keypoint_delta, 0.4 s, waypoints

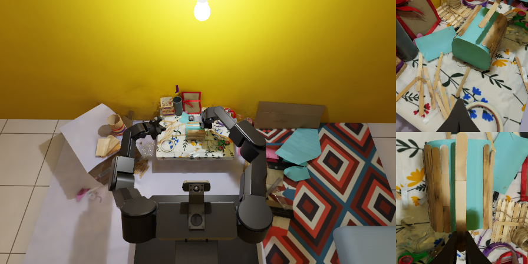R 34 1185 707, -23 95 19, 0 -20 98, 8. L -193 1174 672, 70 59 39, 49 0 -87, 0. Camera 1321, 0 87 49, 100 -1 0

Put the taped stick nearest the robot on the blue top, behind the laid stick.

R498519500505500500505502491
